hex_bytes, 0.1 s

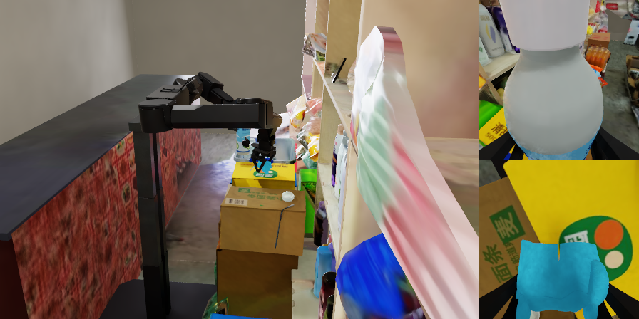R 97 686 1783, -11 99 6, 48 0 88, 66. L 17 558 1950, 31 26 -91, -95 1 -32, 61. Camera 964, 0 34 94, 100 0 0

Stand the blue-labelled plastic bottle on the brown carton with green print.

7ED89E7FA7FA7EC8156827FA7EA7FB80080080083C
